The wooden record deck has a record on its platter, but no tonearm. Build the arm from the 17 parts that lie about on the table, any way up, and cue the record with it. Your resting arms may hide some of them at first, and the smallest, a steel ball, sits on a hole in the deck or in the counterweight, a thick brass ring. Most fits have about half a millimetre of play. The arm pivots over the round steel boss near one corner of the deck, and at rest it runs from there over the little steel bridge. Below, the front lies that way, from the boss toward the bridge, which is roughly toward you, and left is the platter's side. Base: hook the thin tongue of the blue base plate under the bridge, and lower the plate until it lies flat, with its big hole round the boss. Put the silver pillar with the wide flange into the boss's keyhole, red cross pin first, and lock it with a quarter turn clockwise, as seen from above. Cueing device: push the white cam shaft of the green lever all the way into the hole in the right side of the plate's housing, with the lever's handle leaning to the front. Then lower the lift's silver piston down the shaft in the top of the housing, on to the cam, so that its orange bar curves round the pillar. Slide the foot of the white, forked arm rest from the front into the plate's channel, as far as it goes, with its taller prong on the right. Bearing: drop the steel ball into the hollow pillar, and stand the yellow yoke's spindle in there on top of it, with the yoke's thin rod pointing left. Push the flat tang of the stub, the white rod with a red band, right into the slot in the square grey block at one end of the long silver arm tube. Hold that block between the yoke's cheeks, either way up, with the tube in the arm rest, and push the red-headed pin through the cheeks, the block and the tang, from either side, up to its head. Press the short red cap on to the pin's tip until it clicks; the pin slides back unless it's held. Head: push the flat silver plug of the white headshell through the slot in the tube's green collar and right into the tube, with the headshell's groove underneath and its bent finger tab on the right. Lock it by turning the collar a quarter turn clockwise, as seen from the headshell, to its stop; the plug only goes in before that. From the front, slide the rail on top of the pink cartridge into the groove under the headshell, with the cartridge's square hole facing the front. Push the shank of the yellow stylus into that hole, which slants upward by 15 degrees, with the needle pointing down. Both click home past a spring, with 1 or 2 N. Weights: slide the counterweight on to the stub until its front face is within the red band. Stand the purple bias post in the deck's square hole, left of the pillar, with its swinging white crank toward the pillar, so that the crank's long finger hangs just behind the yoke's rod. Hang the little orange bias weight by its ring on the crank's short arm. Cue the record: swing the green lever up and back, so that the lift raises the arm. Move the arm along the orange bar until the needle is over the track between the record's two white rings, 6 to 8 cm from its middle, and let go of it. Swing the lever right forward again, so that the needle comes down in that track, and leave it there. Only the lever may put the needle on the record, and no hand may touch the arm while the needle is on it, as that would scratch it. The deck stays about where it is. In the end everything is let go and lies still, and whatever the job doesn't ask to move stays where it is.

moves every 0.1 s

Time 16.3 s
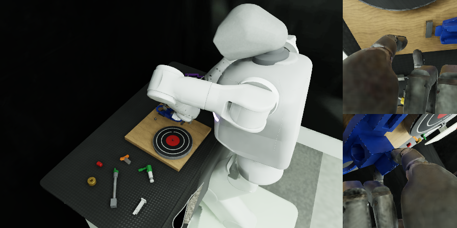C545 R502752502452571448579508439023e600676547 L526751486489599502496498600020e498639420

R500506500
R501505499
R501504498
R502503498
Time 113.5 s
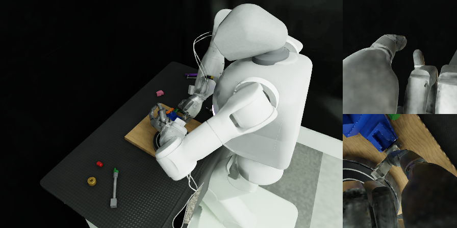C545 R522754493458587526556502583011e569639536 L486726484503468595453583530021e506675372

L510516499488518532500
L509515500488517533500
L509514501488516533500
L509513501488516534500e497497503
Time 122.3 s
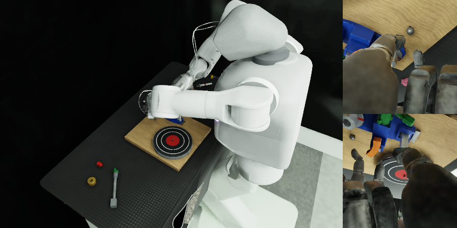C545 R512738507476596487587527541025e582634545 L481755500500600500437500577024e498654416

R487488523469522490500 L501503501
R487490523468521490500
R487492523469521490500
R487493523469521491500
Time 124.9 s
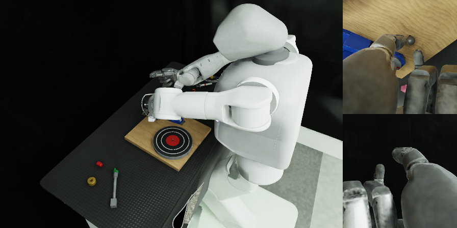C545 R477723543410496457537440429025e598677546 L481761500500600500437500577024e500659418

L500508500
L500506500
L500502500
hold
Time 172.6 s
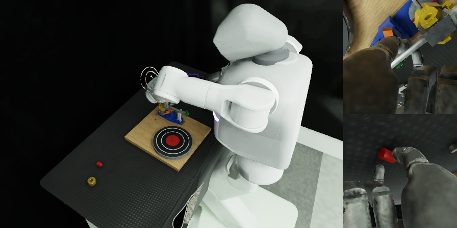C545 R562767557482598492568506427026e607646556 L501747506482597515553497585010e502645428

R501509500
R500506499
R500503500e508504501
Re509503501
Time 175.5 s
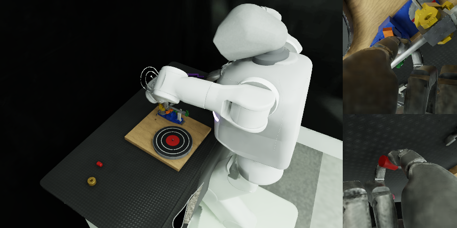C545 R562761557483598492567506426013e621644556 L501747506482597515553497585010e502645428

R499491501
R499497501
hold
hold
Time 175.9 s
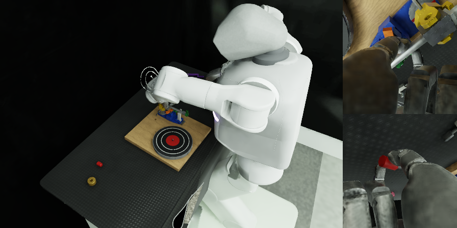C545 R562760557483598492567506426013e622643556 L501747506482597515553497585010e502645428

hold
L499500500500501500493
L499500500501502501493
hold
L500500499500502501493
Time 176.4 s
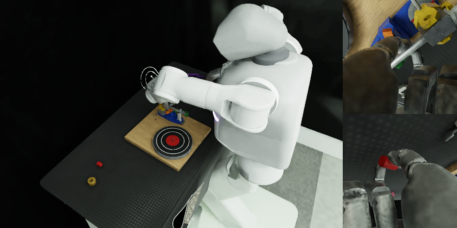C545 R562760557483598492567506426013e622643556 L500747506481597516554497584010e502645428

hold
Le499503497
Le498503497
hold
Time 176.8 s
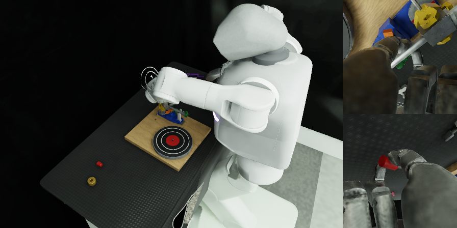C545 R562760557483598493567506426013e622643556 L500747506481597516555497583010e501645427

hold
hold
hold
hold
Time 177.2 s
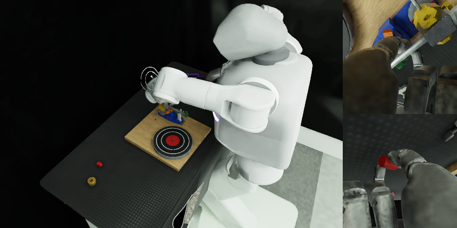C545 R562760557483598493567506426013e622643556 L500747506481597517556497583010e501645427

hold
hold
R487497495496499496490
R475494490492497492490
R458489484487496487490
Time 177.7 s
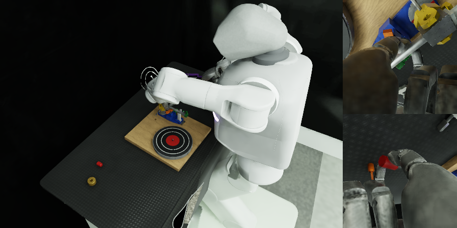C545 R554758554492598483569493428013e616641556 L500747506481597516556497583010e501646427

R447486480484495483490
R440484476482494482490
R438484474481494481490
R439485473482494482490
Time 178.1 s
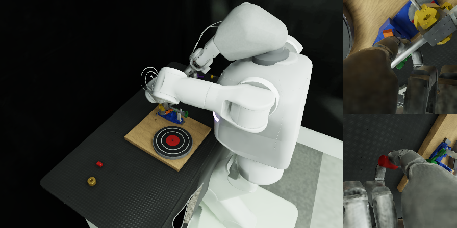C545 R532752546518590460567459438013e596639553 L500747506481597516556497583010e501646427

R441486473482494482490
R452489476485495485490
R463492479488496489490
R476497481494498494490
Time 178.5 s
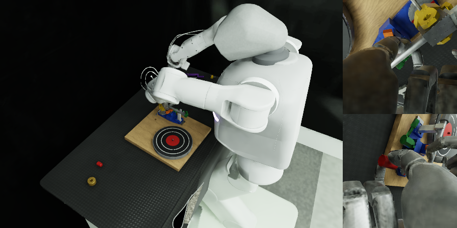C545 R509746537540572443558432455013e572650540 L500747506481597516556497583010e501646427

R486501479
R494501490
R499500497
hold
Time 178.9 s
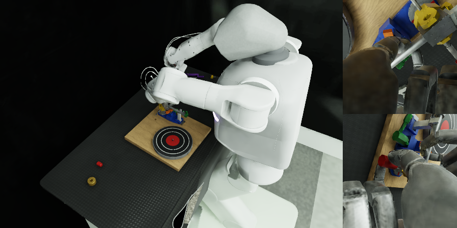C545 R507746533541571443558432455013e570651537 L500747506481597516556497583010e501646427

hold
hold
R498500499
R497501497499500501490
R498501496
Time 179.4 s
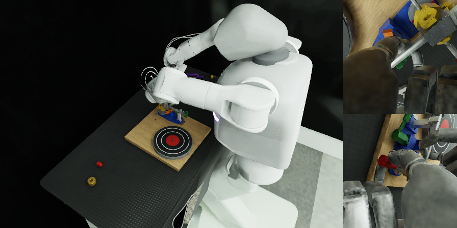C545 R506746533540571442558432456013e570651537 L500747506481597516556497583010e501646427

R498500497
R498500498
R499500498
R499500498
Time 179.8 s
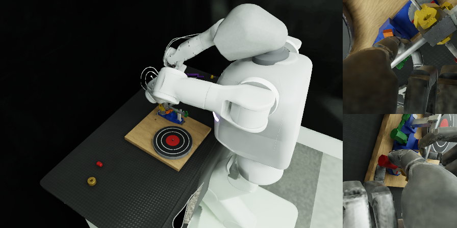C545 R506747532540571442558432456013e569651537 L500747506481597516556497583010e501646427

R498500498
R498500497
R498500496
R499500497
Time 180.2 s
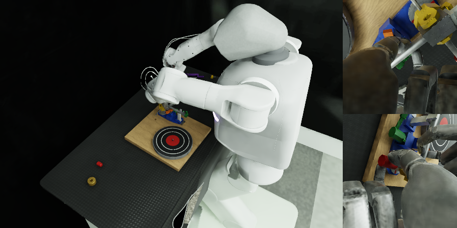C545 R505746531540571442558432456013e569651536 L500747506481597516556497583010e501646427

hold
hold
hold
R499500499501500502490
R499500498501500503490
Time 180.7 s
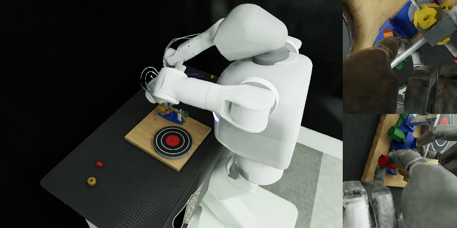C545 R505747530539572443559433455013e569651537 L500747506481597516556497583010e501646427

R499500498
R498500497
R497500495
R496500495
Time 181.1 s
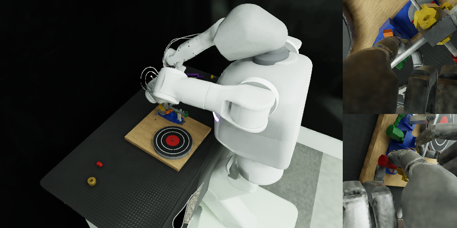C545 R504747529538573443560433455013e569651536 L500747506481597516556497583010e501646427

R496500495
R497501494
R497501494
R497500495
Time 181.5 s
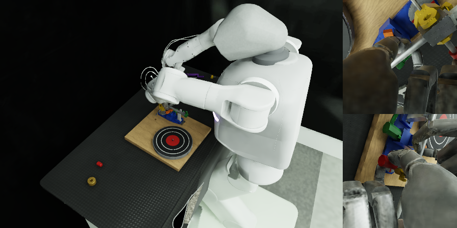C545 R502747527538573443560433455013e568651536 L500747506481597516556497583010e501646427

R498500497
hold
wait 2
R499500498
R498500496500501500490
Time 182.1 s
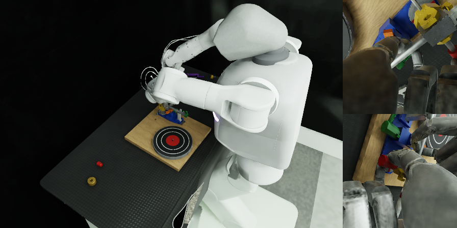C545 R502747526538573443560433455013e568651535 L500747506481597516556497583010e501646427

R497500495
R496500496
R496500495
R497500495
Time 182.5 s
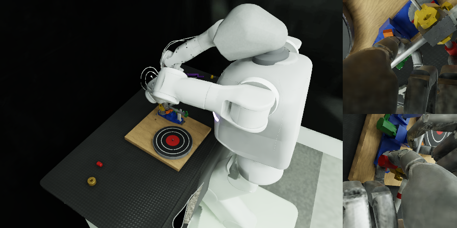C545 R500747524538573443559433455013e567652534 L500747506481597516556497583010e501646427

R497500495
R496500495
R496500495
R497500495
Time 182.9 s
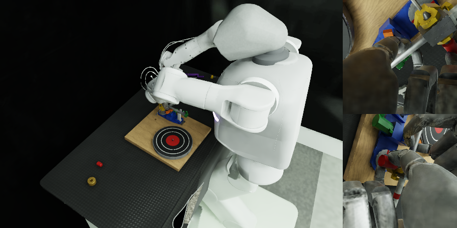C545 R499747522538573443559433455013e566652533 L500747506481597516556497583010e501646427

R498500497
hold
hold
hold
R498500497
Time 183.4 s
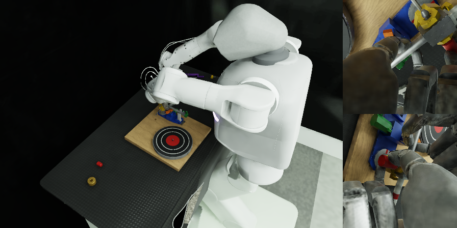C545 R499747522538573443559433455013e566652533 L500747506481597516556497583010e501646427

R496500495
R497500495
R498500496
R499500498
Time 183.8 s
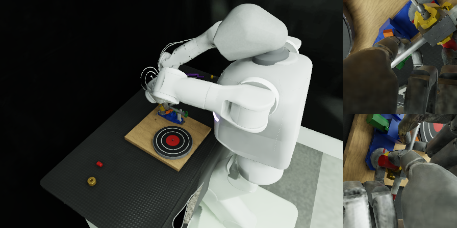C545 R498747520538573443559433455013e565652532 L500747506481597516556497583010e501646427

hold
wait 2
L500500501500500500519
L500500501500500500519
L500500500500500499511
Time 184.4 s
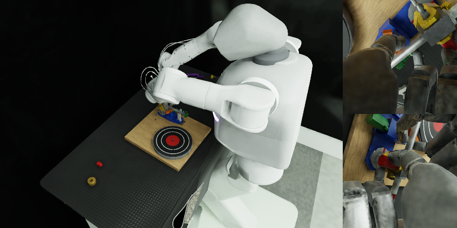C545 R497747520538573443559434454013e565652532 L500747506481597516556497583022e501645427

hold
hold
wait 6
L502492499
L504484498
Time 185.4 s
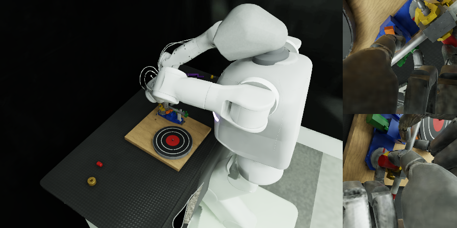C545 R497747520538573443559434454013e565652532 L501745506482597516556497583023e500644425

L497478492501494497500
L491474486502489492500
L478477478503479486500
L470482471503471480500
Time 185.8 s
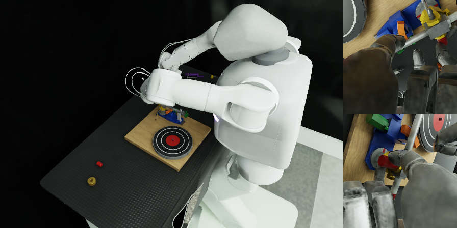C545 R497747520538573443559434454013e565652532 L495735499495598517533486593023e496639413

L466486467503467479500
L466488466503466481500
L467490467504465483500
L467492468504464483500
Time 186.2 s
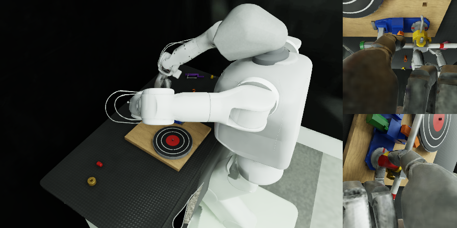C545 R497747520538573443559434454013e565652532 L481730485513596525476479595023e493639392

L467495467504463484500
L467496467504463486500
L467498467503463487500
L468500468503462488500
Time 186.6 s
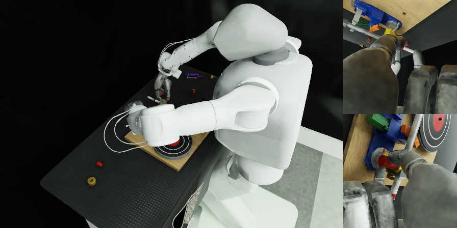C545 R497747520538573443559434454013e565652532 L467728471515591539425485564023e495641376

L469502469503462489500
L468504469503462490500
L469506469503462491500
L469507469503462491500
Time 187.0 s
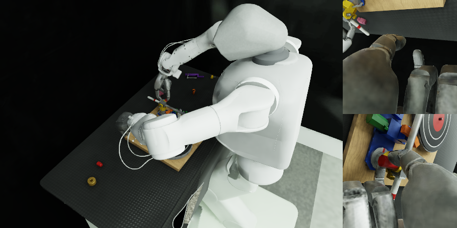C545 R497747520538573443559434454013e565652532 L453730458502587549401497510023e497643368

L469509469503462492500
L470511469503462492500
L470513470504461492500
L470515470503461493500e491496525
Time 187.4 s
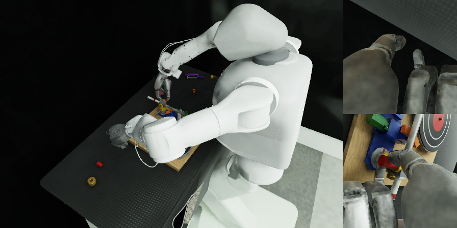C545 R497747520538573443559434454013e565652532 L439736443483585549413510452023e497646370

L471517470503462493500e488489537
L468514474504463495500
L472517476504466496500
L476519476504469495500
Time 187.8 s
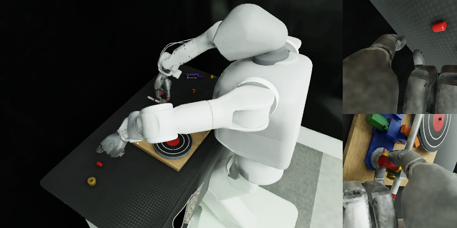C545 R497747520538573443559434454013e565652532 L427742432466585541448519417023e493645383

L483516483503477496500
L489514490502485498500
L495508495501493499500
L501502500
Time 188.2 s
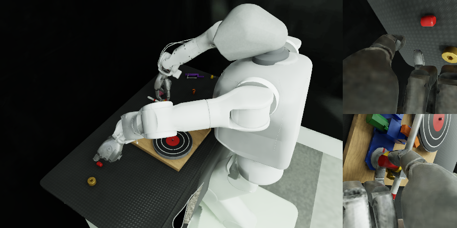C545 R497747520538573443559434454013e565652532 L422747427460585535471524407023e493650390

hold
hold
hold
L500508497495506503507
L500516494491512505507
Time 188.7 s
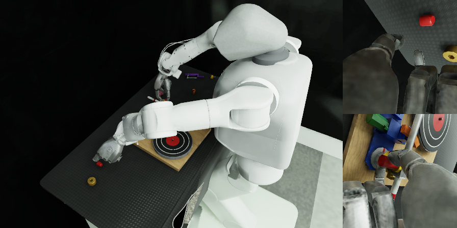C545 R497747520538573443559434454013e565652532 L422750426460585533465519408027e494652391

L501524492487516507500
L501527491483520508500e503516521
L499525497489513505500e505517523
L494519506497504502500
